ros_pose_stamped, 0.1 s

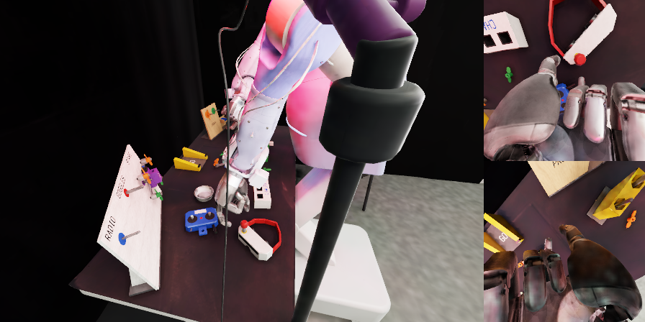R 464 -208 134, 61 -23 -76, -5 -96 26, 30, tips -52 -69 199, -48 -107 199, -28 -75 101, -8 -76 93, 11 -84 84. L 310 368 85, -42 10 -90, 65 73 -22, 61, tips -55 60 198, -54 133 197, -28 79 96, -7 80 91, 13 87 82. Camera 236 816 597, 12 -82 -55, -99 -15 0
right_pose: {position: {x: 0.4642, y: -0.2076, z: 0.1341}, orientation: {x: 0.938, y: 0.020, z: 0.322, w: 0.131}}
right_gripper: {position: 0.0299}
right_thumb: {thumb_x: -0.0518, thumb_y: -0.0690, thumb_z: 0.1992}
right_index: {index_x: -0.0478, index_y: -0.1066, index_z: 0.1991}
right_middle: {middle_x: -0.0282, middle_y: -0.0745, middle_z: 0.1009}
right_ring: {ring_x: -0.0084, ring_y: -0.0761, ring_z: 0.0928}
right_little: {little_x: 0.0113, little_y: -0.0839, little_z: 0.0837}
left_pose: {position: {x: 0.3102, y: 0.3679, z: 0.0852}, orientation: {x: -0.368, y: -0.902, z: 0.033, w: 0.221}}
left_gripper: {position: 0.0606}
left_thumb: {thumb_x: -0.0550, thumb_y: 0.0604, thumb_z: 0.1977}
left_index: {index_x: -0.0537, index_y: 0.1325, index_z: 0.1975}
left_middle: {middle_x: -0.0277, middle_y: 0.0788, middle_z: 0.0963}
left_ring: {ring_x: -0.0068, ring_y: 0.0802, ring_z: 0.0907}
left_little: {little_x: 0.0125, little_y: 0.0866, little_z: 0.0822}

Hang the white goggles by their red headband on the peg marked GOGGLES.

right_pose: {position: {x: 0.4606, y: -0.2041, z: 0.1311}, orientation: {x: 0.939, y: 0.019, z: 0.318, w: 0.129}}
right_gripper: {position: 0.0322}
right_index: {index_x: -0.0477, index_y: -0.1064, index_z: 0.1990}
left_pose: {position: {x: 0.2990, y: 0.3743, z: 0.0800}, orientation: {x: -0.365, y: -0.906, z: 0.014, w: 0.212}}
left_gripper: {position: 0.0632}
left_thumb: {thumb_x: -0.0549, thumb_y: 0.0605, thumb_z: 0.1977}
left_index: {index_x: -0.0535, index_y: 0.1321, index_z: 0.1975}
